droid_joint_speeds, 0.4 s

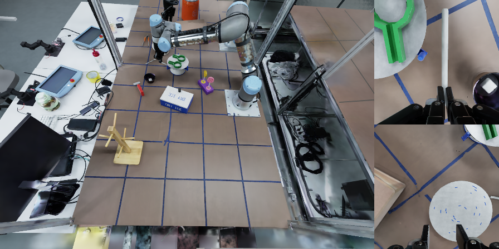R joints 92 -74 81 -97 -90 -139, 601 -217 261, -1 0 -100, 63 78 -1, 36. L joints -102 -121 -78 -71 90 193, 650 102 142, 1 0 -100, 42 91 0, 6. Camera 467 1124 1014, -4 -47 -88, -100 -2 5

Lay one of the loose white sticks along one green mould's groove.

[0.00, 0.00, 0.00, 0.00, 0.00, 0.00, 0.59, -0.07, 0.03, -0.03, 0.00, 0.00, -0.14, 1.00]
